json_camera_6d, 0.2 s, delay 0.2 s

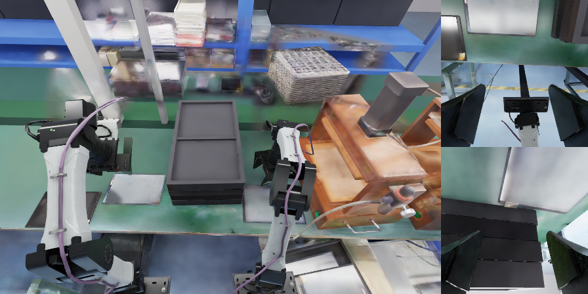R 163 113 899, -12 68 72, 23 73 -64, 87. L -324 72 675, -2 26 97, 100 -1 3, 87. Camera 865, 1 -66 -75
{"right": {"position": [0.163, 0.113, 0.899], "rotation": [0.965, -0.095, 0.245, 0.235, 0.728, -0.644], "gripper": 0.087}, "left": {"position": [-0.324, 0.072, 0.675], "rotation": [-0.018, -0.966, 0.260, 1.000, -0.012, 0.026], "gripper": 0.087}}

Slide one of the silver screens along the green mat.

{"right": {"position": [0.144, 0.138, 0.936], "rotation": [0.967, 0.167, 0.195, 0.037, 0.660, -0.750], "gripper": 0.087}, "left": {"position": [-0.324, 0.072, 0.675], "rotation": [-0.018, -0.966, 0.260, 1.000, -0.012, 0.026], "gripper": 0.087}}
